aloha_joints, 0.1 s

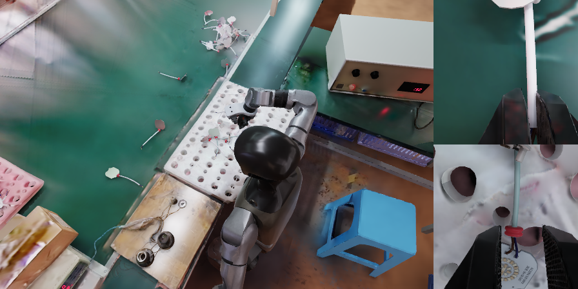R joints -35 -93 23 -20 47 64 49, 233 -251 113, 18 20 -96, 74 -67 0, 16. L joints 20 53 46 29 -15 25 -38, 121 527 35, 54 41 -73, 29 -91 -29, 4. Camera -50 303 983, 30 -42 -86, -81 -58 0
[0.346, 0.933, 0.806, 0.504, -0.254, 0.441, -0.662, 0.04, -0.603, -1.622, 0.396, -0.342, 0.827, 1.112, 0.856, 0.20]

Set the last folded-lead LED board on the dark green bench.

[0.337, 0.939, 0.778, 0.554, -0.226, 0.405, -0.656, 0.01, -0.603, -1.622, 0.396, -0.342, 0.827, 1.112, 0.856, 0.19]
